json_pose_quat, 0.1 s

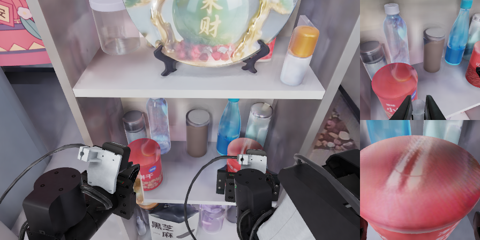R 458 -130 84, 94 -11 -33, -10 -99 4, 97. L 360 129 211, 91 -32 -27, -33 -94 0, 13. Camera 53 2 625, 74 6 -67, 6 -100 -3
{"right": {"position": [0.458, -0.130, 0.084], "rotation": [0.045, 0.816, -0.030, 0.575], "gripper": 0.097}, "left": {"position": [0.360, 0.129, 0.211], "rotation": [0.102, 0.785, -0.135, 0.595], "gripper": 0.013}}

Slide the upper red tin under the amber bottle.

{"right": {"position": [0.447, -0.125, 0.119], "rotation": [0.035, 0.831, -0.041, 0.553], "gripper": 0.098}, "left": {"rotation": [0.102, 0.786, -0.135, 0.595], "gripper": 0.000}}
